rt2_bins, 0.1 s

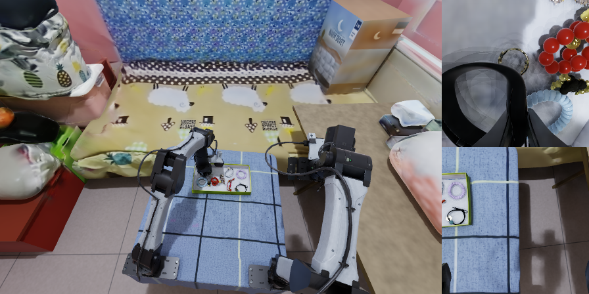R 273 -277 328, 49 -1 -87, 0 -100 1, 98. L 406 90 34, -18 -6 -98, -91 -37 19, 12. Camera -93 -17 869, 63 3 -78, 8 -100 2

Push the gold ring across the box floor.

0 128 128 128 128 128 128 0 131 130 126 129 118 117 237
